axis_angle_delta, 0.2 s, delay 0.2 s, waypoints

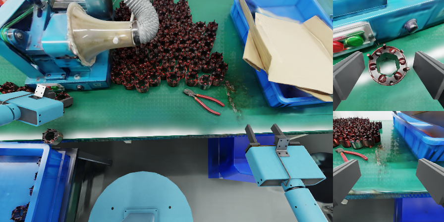R 373 -417 82, 92 1 -38, 1 -100 0, 72. L 503 227 39, 62 -19 -76, -29 -96 0, 63. Camera 248 -126 550, 37 -2 -93, -2 -100 1

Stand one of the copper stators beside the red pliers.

right position: 0.0 0.0 0.0; rotation: -0.05 0.88 -0.47 0.1
left position: 0.0 0.2 -0.4; rotation: -0.04 0.41 0.91 0.7; gripper: 6.2
